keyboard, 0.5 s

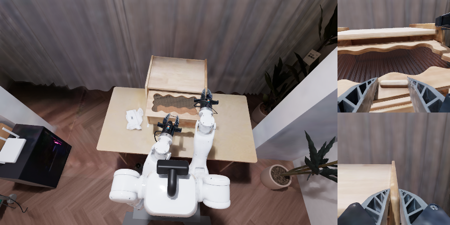R 249 901 679, 10 7 99, 100 -1 -10, 13. L 41 969 529, 27 19 94, 96 3 -28, 42. Camera 1286, 1 87 50, 100 -1 0

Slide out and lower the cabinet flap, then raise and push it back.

R> x13 L> d1 r18 w6 k2 l1 x42
